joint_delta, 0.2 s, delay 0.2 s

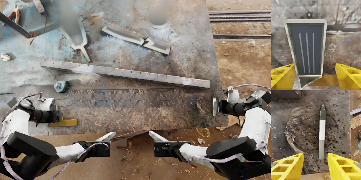R joints -51 100 74 -57 -8 -43, 236 -476 80, 19 1 -98, -12 -99 -3, 38. L joints 51 100 59 -51 0 48, 172 449 15, -3 -3 -100, 7 -100 3, 64. Camera 158 1 804, 22 -2 -98, 1 -100 2

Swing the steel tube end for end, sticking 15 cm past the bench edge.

R585425463505486487547 L501449590387506501501
